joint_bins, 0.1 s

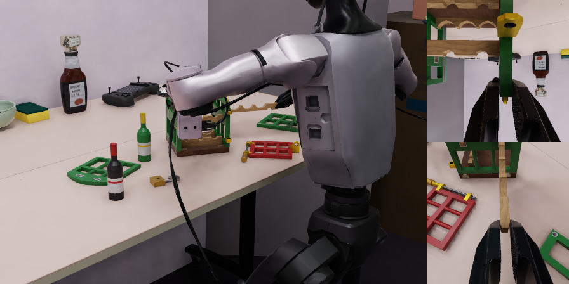R joints -10 -54 -7 -6 27 22 64, 277 -182 82, 44 75 -50, 86 -51 0, 8. L joints -47 72 -48 -24 97 -22 -20, 344 101 118, 76 -43 -49, 50 86 1, 10. Camera -585 954 466, 66 -68 -32, -72 -69 0

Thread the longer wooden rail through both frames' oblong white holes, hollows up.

127 128 129 127 128 130 127 0 128 128 128 128 128 128 127 0
